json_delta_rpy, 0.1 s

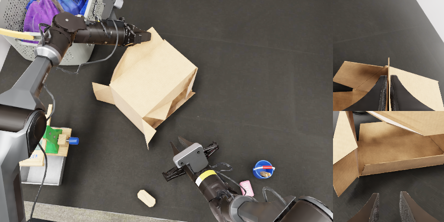R 298 -17 68, 70 56 -43, 63 -78 0, 21. L 561 103 177, 38 -78 -50, -52 -63 58, 3. Camera 85 -12 854, 36 4 -93, 12 -99 0

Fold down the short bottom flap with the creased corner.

{"right": {"position": {"x": 0.2, "y": -0.5, "z": 0.2}, "rotation": {"roll": 0.0, "pitch": 0.2, "yaw": 0.0}, "grip": 0.04}, "left": {"grip": 0.00}}
